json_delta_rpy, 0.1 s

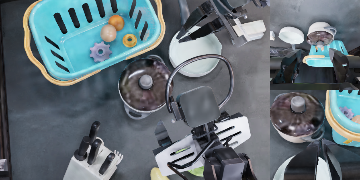R 25 -211 120, 83 25 -50, 36 -92 13, 0. L 65 -48 160, 15 -67 -73, 97 25 -2, 63. Camera 159 38 771, -3 -23 -97, -99 15 0

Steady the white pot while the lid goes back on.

{"right": {"position": {"x": 0.0, "y": 0.3, "z": -0.4}}, "left": {"position": {"x": 0.1, "y": 0.3, "z": -0.4}, "grip": 1.00}}
